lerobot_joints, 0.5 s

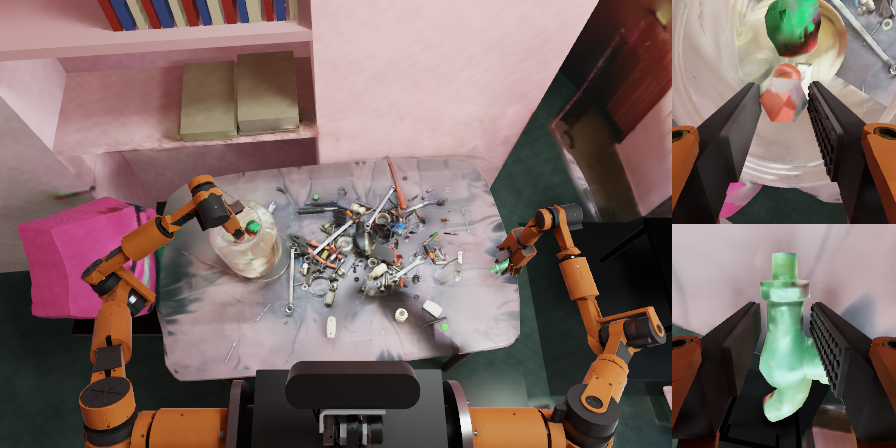R joints 147 -50 -136 -61 58 95 -98, 494 -496 59, 0 -1 -100, 95 30 0, 33. L joints -137 -69 145 -107 -46 109 -15, 517 290 276, 15 -1 -99, -74 -66 -10, 32. Camera -29 22 1453, 43 0 -90, 0 -100 0
{"right_j1.pos": 147.4, "right_j2.pos": -50.1, "right_j3.pos": -136.5, "right_j4.pos": -60.7, "right_j5.pos": 58.2, "right_j6.pos": 95.0, "right_j7.pos": -97.9, "right_grip.pos": 46, "left_j1.pos": -137.5, "left_j2.pos": -69.0, "left_j3.pos": 145.5, "left_j4.pos": -107.0, "left_j5.pos": -46.2, "left_j6.pos": 109.3, "left_j7.pos": -14.8, "left_grip.pos": 43}

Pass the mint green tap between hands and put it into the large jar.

{"right_j1.pos": 147.2, "right_j2.pos": -49.6, "right_j3.pos": -134.6, "right_j4.pos": -62.2, "right_j5.pos": 57.6, "right_j6.pos": 97.0, "right_j7.pos": -97.9, "right_grip.pos": 0, "left_j1.pos": -135.8, "left_j2.pos": -69.5, "left_j3.pos": 145.5, "left_j4.pos": -105.8, "left_j5.pos": -44.1, "left_j6.pos": 108.0, "left_j7.pos": -13.9, "left_grip.pos": 64}
